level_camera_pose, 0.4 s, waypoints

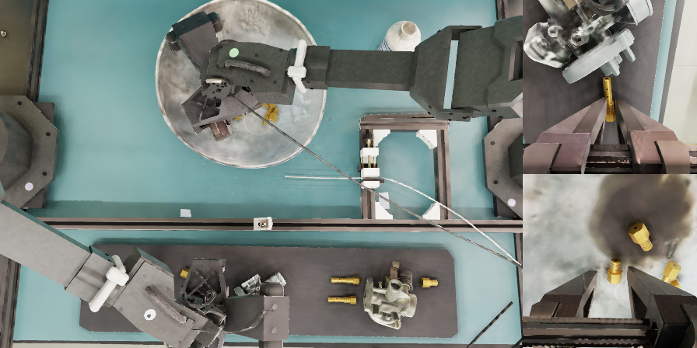R -47 777 245, 1 100 -1, 89 -1 45, 27. L -77 761 -79, 8 100 -1, -3 -1 -100, 7. Camera 793, 0 98 18, 100 0 0
R488694311501600499589499545027 L481690230508600499497499400007

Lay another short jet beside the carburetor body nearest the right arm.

R488694311501600499589500545000 L481690230507600499497499400022
